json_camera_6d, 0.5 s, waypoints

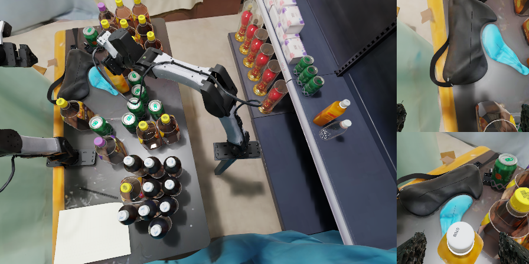R -340 -283 775, -78 -26 57, 49 -82 30, 61. L -593 -241 676, -6 -17 98, 100 -3 6, 94. Camera 896, 4 -32 -95
{"right": {"position": [-0.340, -0.283, 0.775], "rotation": [-0.392, -0.514, -0.763, 0.495, -0.817, 0.296], "gripper": 0.061}, "left": {"position": [-0.593, -0.241, 0.676], "rotation": [-0.022, -0.985, -0.173, 0.998, -0.032, 0.058], "gripper": 0.094}}

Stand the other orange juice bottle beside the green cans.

{"right": {"position": [-0.368, -0.286, 0.808], "rotation": [-0.380, -0.514, -0.769, 0.503, -0.813, 0.295], "gripper": 0.062}, "left": {"position": [-0.592, -0.240, 0.676], "rotation": [-0.022, -0.985, -0.173, 0.998, -0.033, 0.057], "gripper": 0.094}}
